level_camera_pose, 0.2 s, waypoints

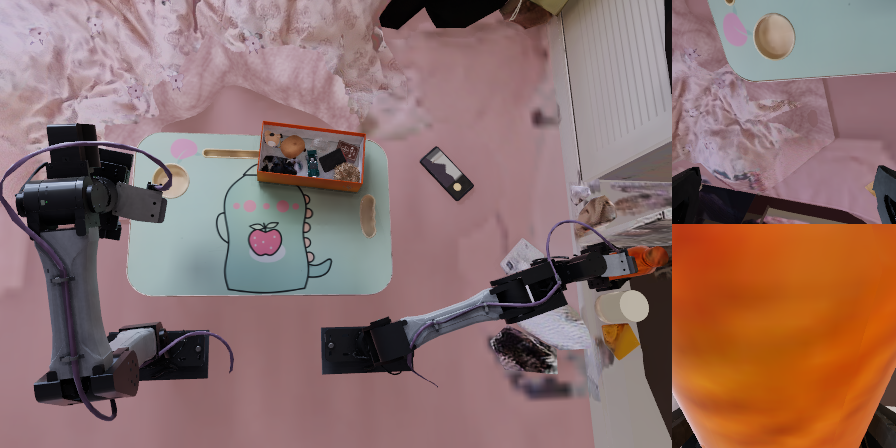R 895 1163 197, 98 12 14, 14 0 -99, 68. L -268 862 252, -5 94 33, -15 32 -93, 89. Camera 1164, 13 96 23, 99 -13 0
R724791299598512514514500401068 L433716313495594533485532407089

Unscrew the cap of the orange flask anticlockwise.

R724792299598515515515499401028 L433716313495594533485532407090
